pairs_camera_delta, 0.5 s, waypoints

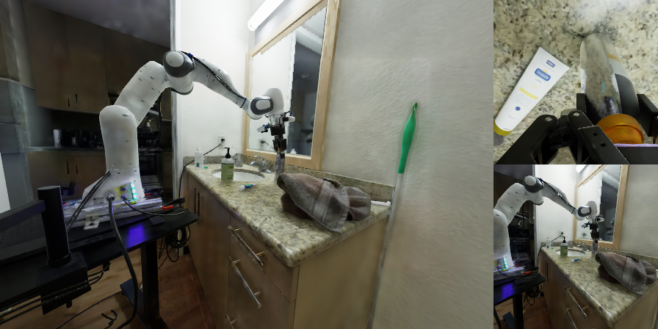R 185 -45 847, 15 97 17, -15 -15 98, 50. Camera 219, 5 -99 -14

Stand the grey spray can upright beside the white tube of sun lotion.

position x=+1 y=+10 z=+2 rotation rx=+0.2 ry=+0.1 rz=-0.3 grip=-40
